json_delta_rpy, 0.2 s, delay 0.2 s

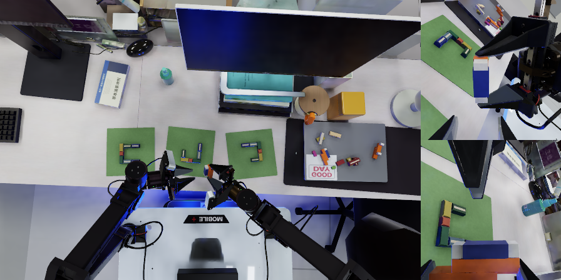R 236 -21 126, 56 72 -41, 67 -10 73, 63. L 229 51 140, 11 -97 -24, -72 -24 65, 32. Camera 273 4 958, 9 -3 -100, -1 -100 3

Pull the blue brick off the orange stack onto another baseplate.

{"right": {"position": {"x": 0.3, "y": -0.3, "z": -0.7}, "rotation": {"roll": -0.1, "pitch": -0.1, "yaw": -0.1}, "grip": 0.25}, "left": {"position": {"x": 2.0, "y": -16.0, "z": -1.9}, "rotation": {"roll": 0.4, "pitch": -1.2, "yaw": 1.7}, "grip": 0.37}}
